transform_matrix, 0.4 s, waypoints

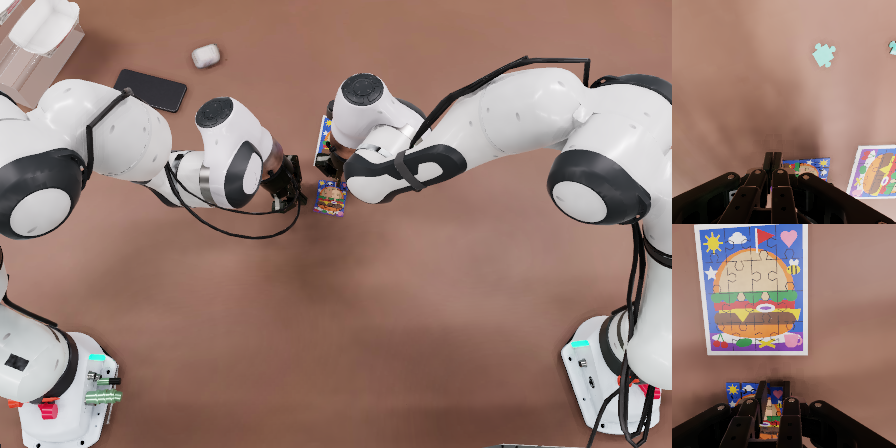R 379 -21 21, 0 7 -100, -17 -98 -7, 19. L 334 72 36, -7 -35 -94, 97 -23 2, 0. Camera -187 17 1302, 34 -1 -94, -3 -100 0
right matrix: 0.985 -0.171 -0.004 0.379 -0.171 -0.983 0.067 -0.021 -0.015 -0.065 -0.998 0.021; gripper: 0.019
left matrix: 0.222 0.973 -0.068 0.334 0.909 -0.231 -0.348 0.072 -0.354 0.015 -0.935 0.036; gripper: 0.000

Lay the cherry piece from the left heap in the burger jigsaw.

right matrix: 0.983 -0.183 0.008 0.379 -0.183 -0.981 0.060 -0.021 -0.003 -0.060 -0.998 0.022
left matrix: -0.032 0.999 0.003 0.326 0.906 0.030 -0.421 0.078 -0.421 -0.011 -0.907 0.031
